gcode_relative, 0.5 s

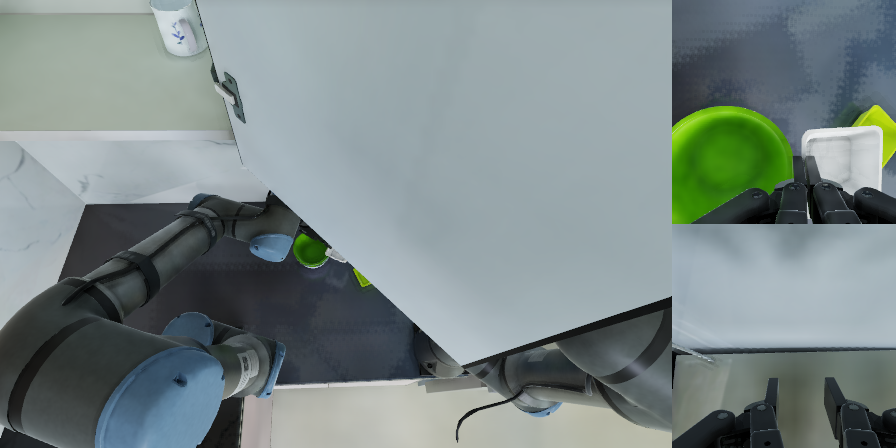R 379 -670 314, 50 0 -87, 1 -100 0, 33. L 269 -4 112, -1 -29 -96, -41 -87 27, 3. Camera -152 4 975, 49 -3 -87, -3 -100 2

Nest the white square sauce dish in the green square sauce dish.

T1 G91 G1 X0.0 Y0.0 Z0.0 A0.0 B0.0 C0.0 S33.8
T2 G91 G1 X-24.1 Y-70.7 Z-34.4 A-1.3 B0.4 C-30.1 S0.1
